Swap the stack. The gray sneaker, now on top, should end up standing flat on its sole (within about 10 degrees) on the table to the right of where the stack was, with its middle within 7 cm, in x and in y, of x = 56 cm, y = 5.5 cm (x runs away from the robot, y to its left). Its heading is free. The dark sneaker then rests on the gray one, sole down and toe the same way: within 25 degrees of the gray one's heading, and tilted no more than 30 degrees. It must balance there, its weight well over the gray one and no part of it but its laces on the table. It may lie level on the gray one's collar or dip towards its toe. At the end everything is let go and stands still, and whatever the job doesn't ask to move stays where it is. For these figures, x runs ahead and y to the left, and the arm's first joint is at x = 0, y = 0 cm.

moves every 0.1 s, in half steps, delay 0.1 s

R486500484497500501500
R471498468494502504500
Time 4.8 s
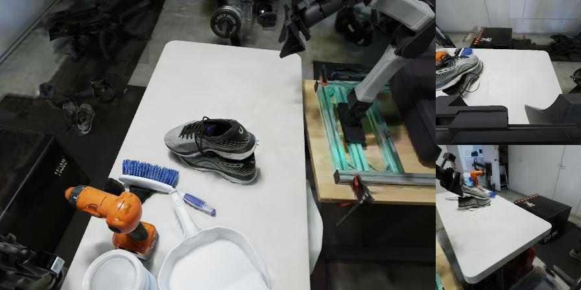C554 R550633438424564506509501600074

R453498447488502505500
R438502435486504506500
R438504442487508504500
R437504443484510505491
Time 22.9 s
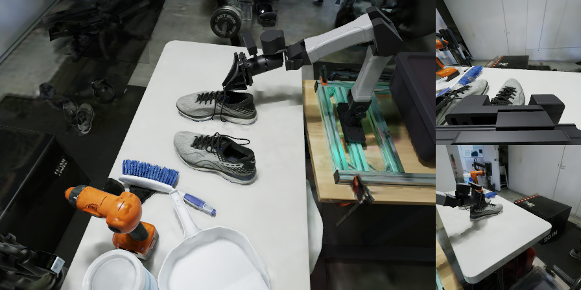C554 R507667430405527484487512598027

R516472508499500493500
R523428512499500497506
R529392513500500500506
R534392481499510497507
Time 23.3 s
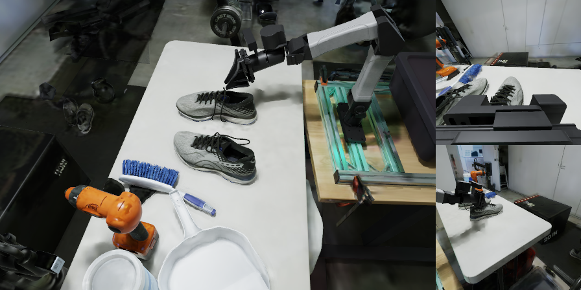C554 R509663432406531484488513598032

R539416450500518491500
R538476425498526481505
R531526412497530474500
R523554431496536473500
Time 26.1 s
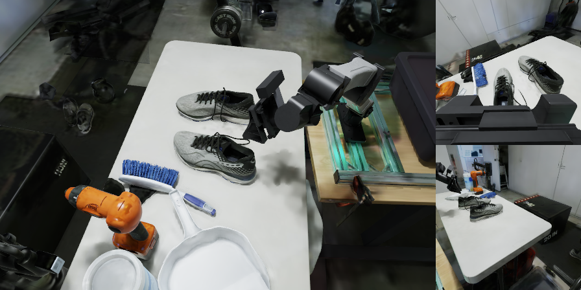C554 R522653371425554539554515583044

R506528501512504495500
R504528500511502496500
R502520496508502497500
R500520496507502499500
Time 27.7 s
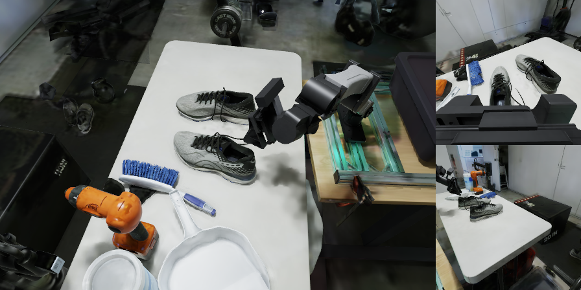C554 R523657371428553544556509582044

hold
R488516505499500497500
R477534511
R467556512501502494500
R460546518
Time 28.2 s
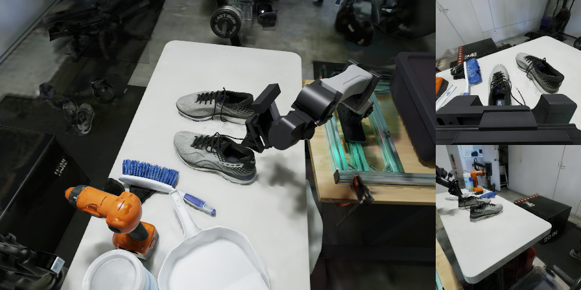C554 R522663372430554546557504582044

R455524513492502503500
R470518507493500501500
R478510500493498501500
R483520498496496498500
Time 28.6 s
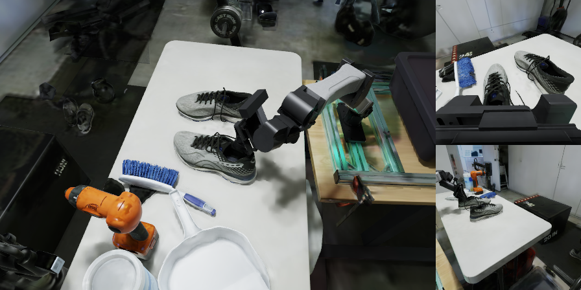C554 R517669375431554548559505580044

R484528501497496496500
R486526506498496495500
R486516506
R487510504
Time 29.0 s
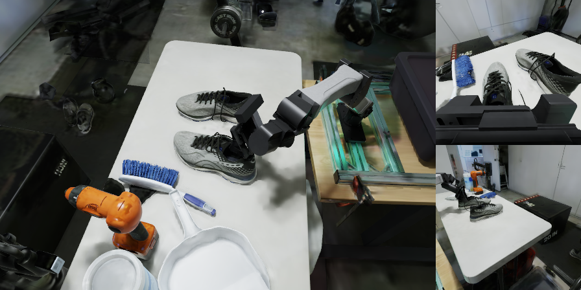C554 R515673375431554548559504581044

R489510504
R490508502
R492506503
R496502504
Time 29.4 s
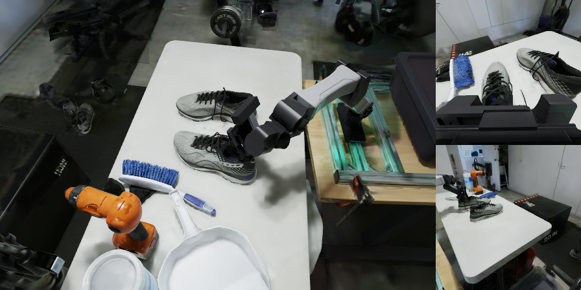C554 R513676376431554548559504581044

hold
R503498504
R505496503498498495500
R505496503
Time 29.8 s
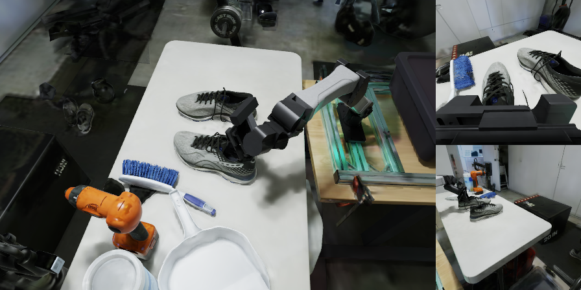C554 R512677376430554547559505581044

R505496503
R504494504
R506494505
R504494504
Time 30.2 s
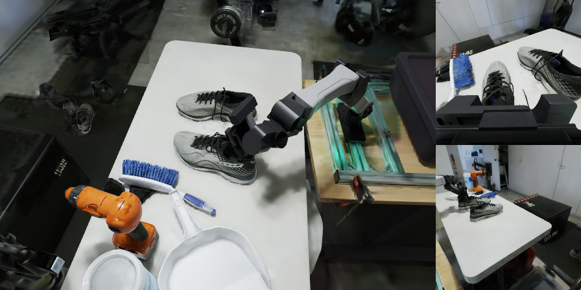C554 R512677376431556546558505581044

R504494502
R504494502
R502494501
R500496500
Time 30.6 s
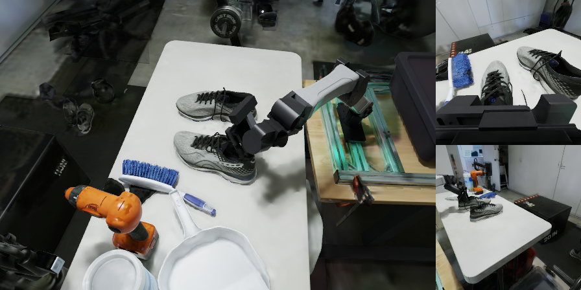C554 R512677376432556546558504581044

R498496499
R498496499
R498496499
R498496499
R498496499
R498496499
R498496499
R498496499
R498496499499500502460
R498496499499500502460
R500496500499500502470
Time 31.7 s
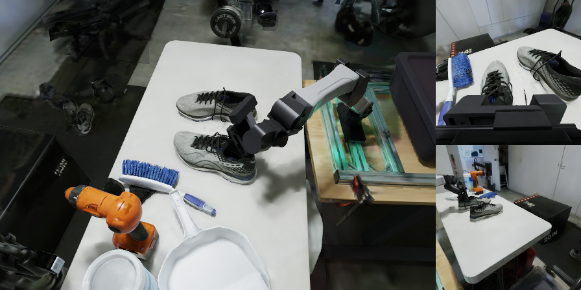C554 R512677376432556546558504581025

R498496499499500502480
R499498497498500504480
R497496496498500504480
R497474501497498505490
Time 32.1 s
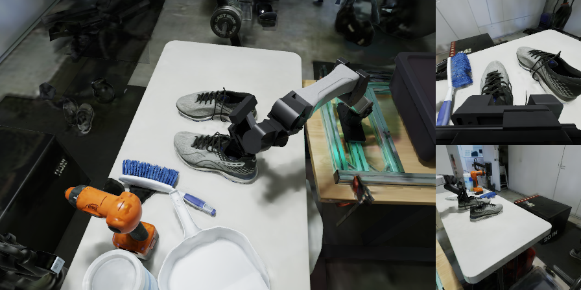C554 R513677377432556547558503581020

R496452503497498510490
R500414518497494514490
R501378534496494521490
R501350561496494525490
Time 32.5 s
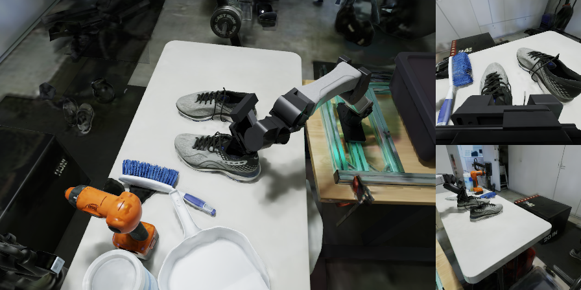C554 R514674378431557545556501583020

R495334580495496531490
R487374565497500528490
R486394560498498526490
R486410551500496522490
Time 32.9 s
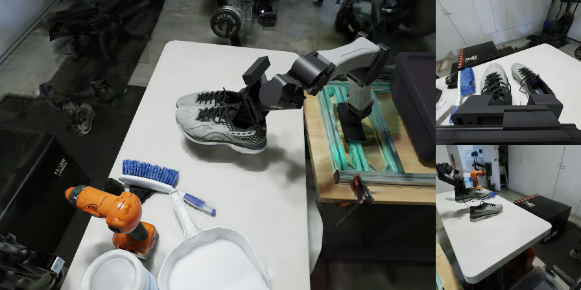C554 R517652389425551542553507584020

R488428541501496516490
R488428532498496517490
R484438519495498518490
R483448507495500520490
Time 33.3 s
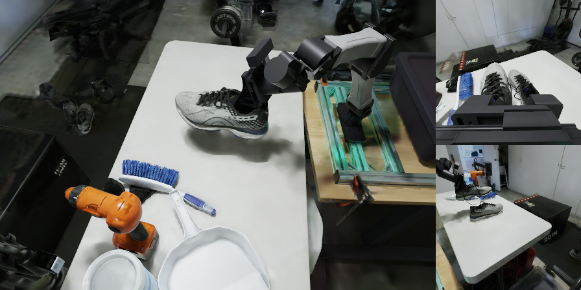C554 R517646396424549541550506586020

R483458498493500519490
R482464495493502519490
R482468495494502517490
R484468496494502517490
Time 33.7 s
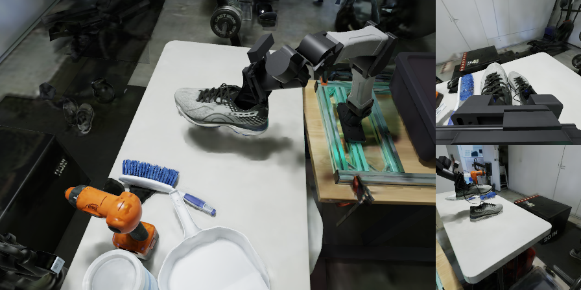C554 R517644397423548541549506587020

R486470497495502515490
R489474499494504513490
R493482501496504509490
R496492503
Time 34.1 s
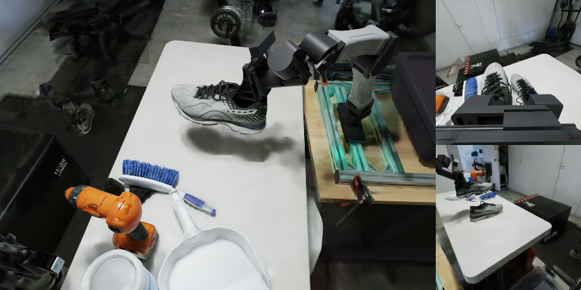C554 R516641396420545539549511587020

R498494504
R498496504
R500496504
R500498504
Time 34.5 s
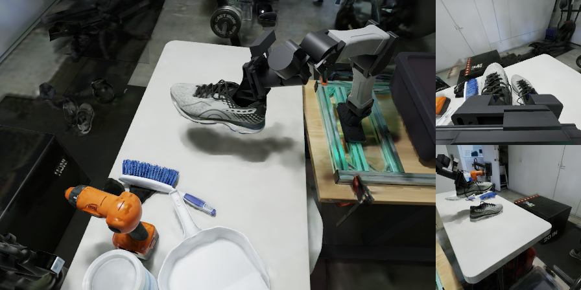C554 R515640396420545539549512586020

R499498502
hold
hold
hold
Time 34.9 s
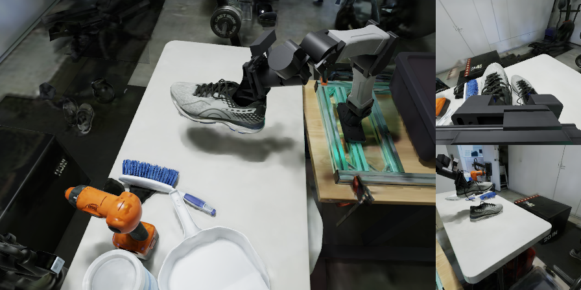C554 R515640396420544540550513586020

hold
hold
hold
R502504501
R502506501
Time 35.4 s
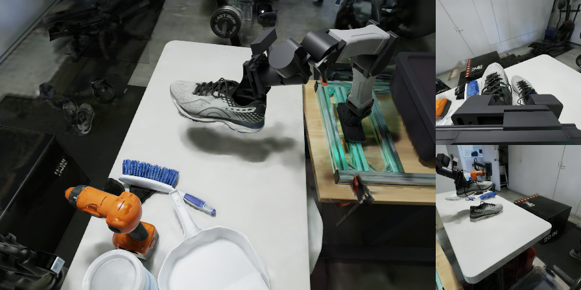C554 R515639396419544540550514586020

R502506501
R504508520503496495490
R507508539502492492490
R512512564501488489490
R515510577499482488490
R511504559497480492490
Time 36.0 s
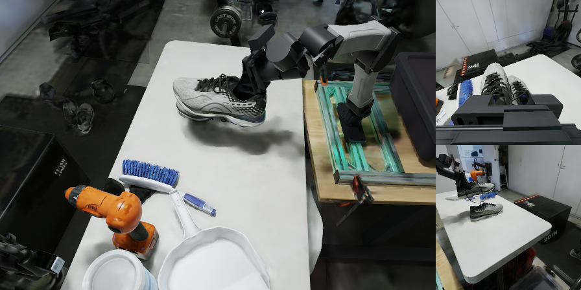C554 R517641405422547541551509586020

R507504548496474494490
R503508542496470491490
R502516532496470491490
R502518537496470489490
